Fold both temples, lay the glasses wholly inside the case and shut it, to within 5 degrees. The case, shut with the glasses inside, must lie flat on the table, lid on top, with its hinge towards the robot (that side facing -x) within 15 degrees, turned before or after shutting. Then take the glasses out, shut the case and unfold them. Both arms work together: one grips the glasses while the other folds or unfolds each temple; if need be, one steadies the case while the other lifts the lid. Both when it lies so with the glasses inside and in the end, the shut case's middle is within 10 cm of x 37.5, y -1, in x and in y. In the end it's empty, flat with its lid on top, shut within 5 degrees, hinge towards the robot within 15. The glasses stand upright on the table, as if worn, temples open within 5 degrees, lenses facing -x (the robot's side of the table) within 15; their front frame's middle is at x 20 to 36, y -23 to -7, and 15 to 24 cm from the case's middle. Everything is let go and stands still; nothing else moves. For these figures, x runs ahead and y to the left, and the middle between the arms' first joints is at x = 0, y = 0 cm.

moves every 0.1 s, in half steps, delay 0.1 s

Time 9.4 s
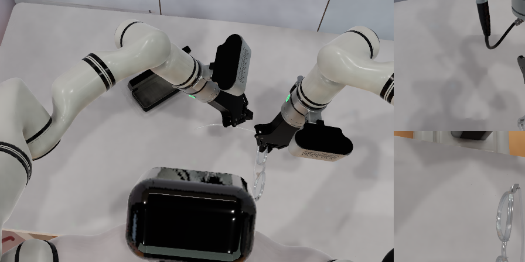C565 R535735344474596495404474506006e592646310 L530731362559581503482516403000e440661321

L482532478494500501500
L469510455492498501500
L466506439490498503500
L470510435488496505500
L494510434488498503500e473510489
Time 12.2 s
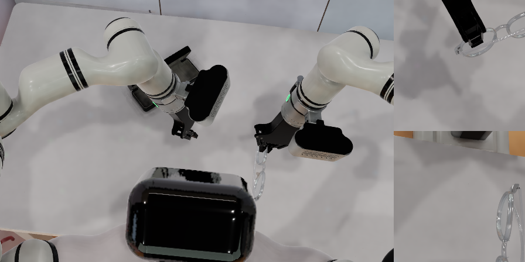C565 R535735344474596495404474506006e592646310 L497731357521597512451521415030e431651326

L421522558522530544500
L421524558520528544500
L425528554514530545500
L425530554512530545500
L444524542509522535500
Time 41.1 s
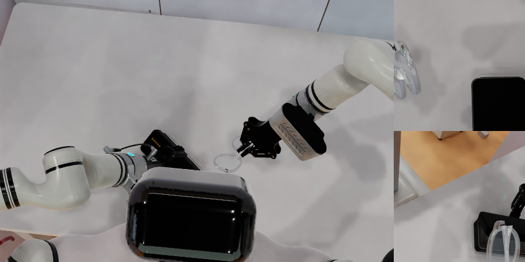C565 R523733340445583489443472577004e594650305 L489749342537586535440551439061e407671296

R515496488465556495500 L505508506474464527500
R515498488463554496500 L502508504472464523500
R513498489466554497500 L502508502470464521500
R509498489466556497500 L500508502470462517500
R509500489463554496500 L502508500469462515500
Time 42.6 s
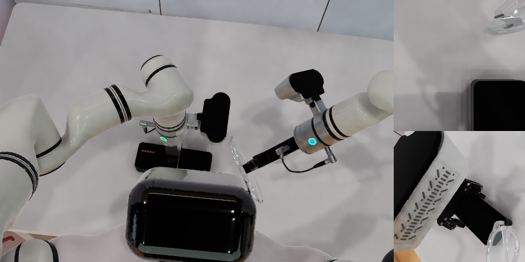C565 R524732331439579492572559536004e604647297 L489753344500600500486500401064e443665318

R493502493472542497500 L494500503
R497502494480530498500 L496500502
R500502498490514499500 L496500500
hold
hold
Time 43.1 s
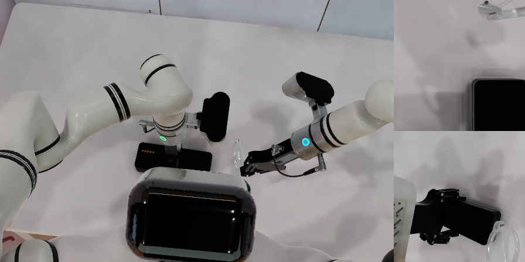C565 R523733330438579494578562509004e605646296 L489753345500600500486500401064e443664319

L494500501
L496500500
L496502500
L496502500
Le495494507
Le495494507
L498498502
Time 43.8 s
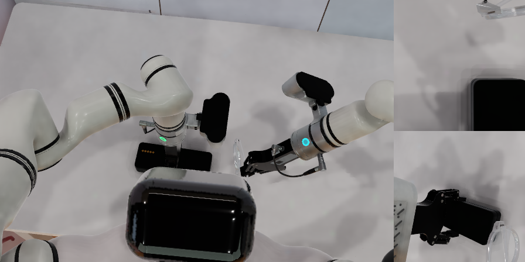C565 R523733330438579494578562509004e605646296 L489753345500600500486500401064e442663320

L496482502
L498466502
L500444502500510500495
L506428501500522500495
L512422503502540500484
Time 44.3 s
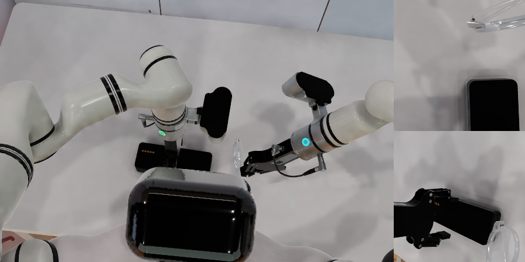C565 R523733330438579494578562509004e605646296 L490743344501600499478499402060e442659322

L518422502502552500486
L524434502502554498482
L528442501503556494489
L532458499503554488489
L536470499502552484494
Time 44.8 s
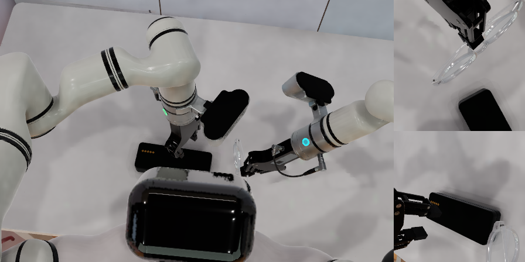C565 R523733330438579494578562509004e605646296 L497727344506600500433504426035e443651327

L540478500502550482492
L542480498500552480495
L540480498500550480492
L542478498502550480494
L542478498502552480492
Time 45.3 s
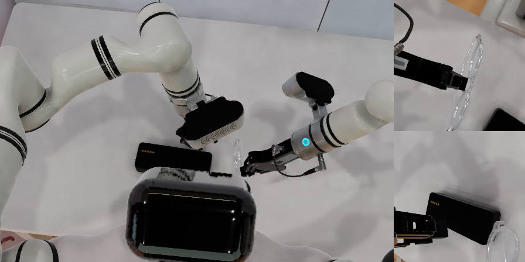C565 R523733330438579494578562509004e605646296 L508722343523597494408519467023e442649328

L542480498502552480495
L534484499500538484494
L528488495499528488500
L514494497499514494500
L506496497
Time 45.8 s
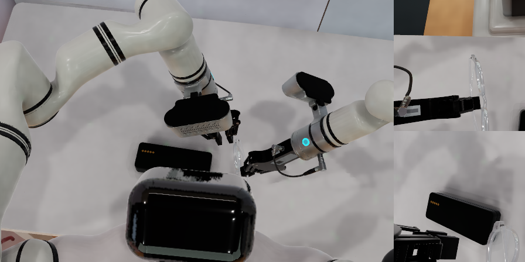C565 R523733330438579494578562509004e605646296 L515719342532594486405531497015e444647329

hold
hold
hold
L506516497
L512532495
L513548493502500502500
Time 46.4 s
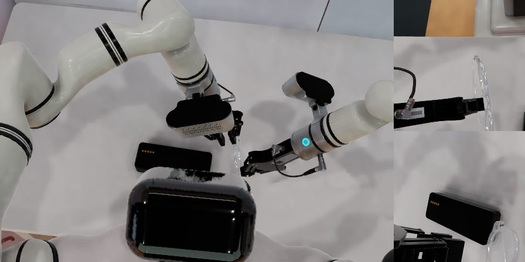C565 R523733330438579494578562509004e605646296 L517721342532594486405532497015e445648328

L515554492
L513546493
L510534495
L506524495502500500495
L506520497502500500495
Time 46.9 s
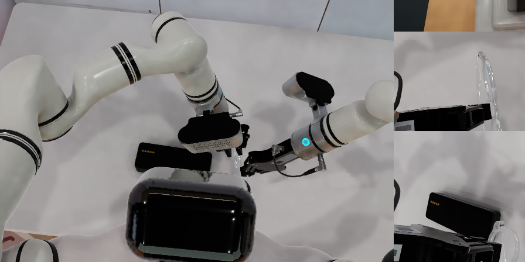C565 R523733330438579494578562509004e605646296 L520731340532594487405532497013e448652326

L502512498500500500487
L500506500500502500490
L500504500500502500495
L500502500500500500496
L498502500500500500495
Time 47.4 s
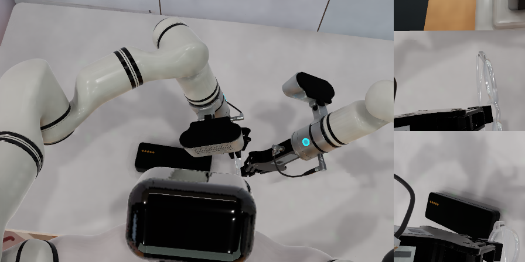C565 R524733330439579494578562508004e605646296 L521732340532594487405532498006e448653325

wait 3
R500502500500500500514
R502504500
R504506502
R508508499500500500495
R522508498
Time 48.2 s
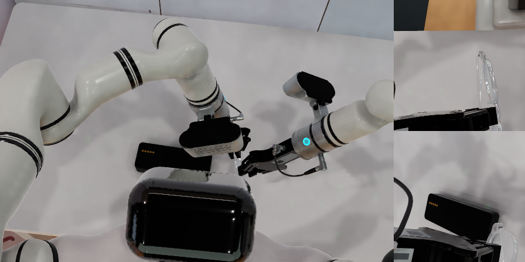C565 R524734331438579494578562509015e605647296 L521732340532594487405532498006e448654325

R536506499498500500504
R550506501498500498516
R556504501498502498513
R552504499498502498517
R550504497498500498512
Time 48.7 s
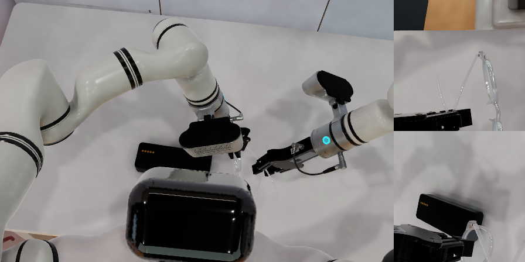C565 R535734332438578494578562509031e607646292 L520732340532594487405532498006e448654325

R545502490500500498519
R542504482500502498513
R539504462498500500514
R537502450498500500508
R531500447
